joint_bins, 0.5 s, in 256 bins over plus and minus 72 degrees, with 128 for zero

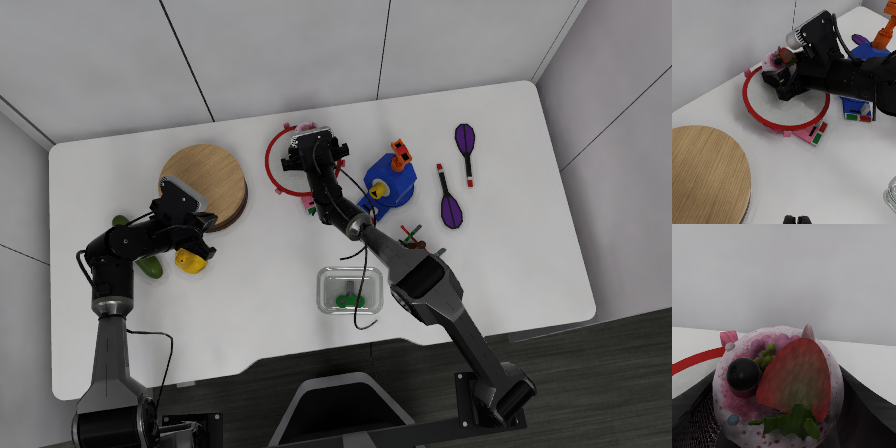R joints 37 146 -115 -81 24 93, 591 -5 100, 88 12 -47, 13 -99 0, 58. L joints 1 90 -78 -39 61 63, 381 194 257, 38 -53 -76, -76 -65 7, 0. Camera 65 2 1257, 27 -3 -96, -13 -99 0

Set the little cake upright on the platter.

128 128 128 127 128 129 193 128 128 128 128 128 128 0
